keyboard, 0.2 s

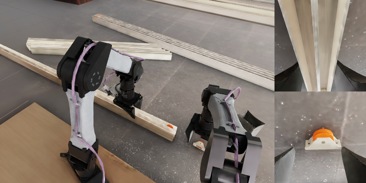R 247 640 380, 4 100 2, 83 -2 -56, 69. L -11 620 527, 0 100 -1, 53 1 85, 41. Camera 662, 0 68 74, 100 0 0

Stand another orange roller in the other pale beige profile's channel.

R> f1 L> x41
